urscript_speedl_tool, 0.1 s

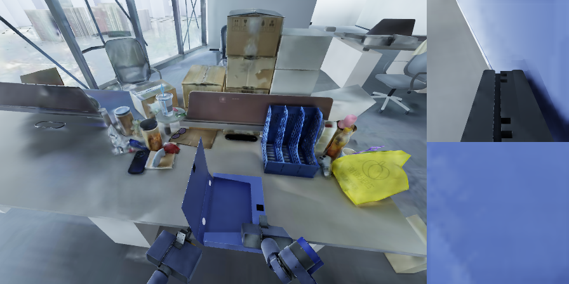R 178 696 287, 9 74 67, 99 -1 -12, 54. L -79 644 258, 41 23 89, 91 -1 -42, 0. Base. Camera 741, 0 67 74, 100 0 0

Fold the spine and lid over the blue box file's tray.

speedl(in_tool([0.000, 0.000, 0.000, 0.00, 0.00, 0.00]), a=5) # right
rq_move(213) # right
speedl(in_tool([0.010, 0.042, 0.006, -0.07, -0.09, 0.06]), a=5) # left
rq_move(255) # left
set_base([0.000, 0.000, 0.00])
